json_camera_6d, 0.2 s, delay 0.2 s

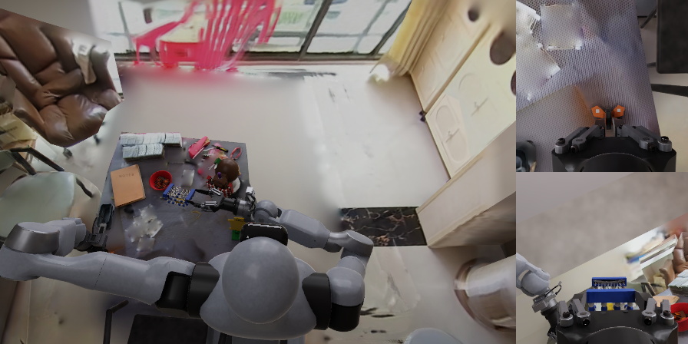R -255 91 1165, -97 -23 7, 18 -53 82, 71. L -635 353 1259, -1 52 85, -7 85 -52, 11. Camera 1291, 1 -52 -86
{"right": {"position": [-0.255, 0.091, 1.165], "rotation": [0.157, -0.813, -0.561, 0.185, -0.534, 0.825], "gripper": 0.071}, "left": {"position": [-0.635, 0.353, 1.259], "rotation": [0.998, 0.062, -0.032, -0.070, 0.851, -0.520], "gripper": 0.011}}

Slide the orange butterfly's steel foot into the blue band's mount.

{"right": {"position": [-0.248, 0.092, 1.164], "rotation": [0.195, -0.857, -0.477, 0.200, -0.441, 0.875], "gripper": 0.055}, "left": {"position": [-0.636, 0.352, 1.259], "rotation": [0.998, 0.064, -0.030, -0.070, 0.851, -0.520], "gripper": 0.000}}
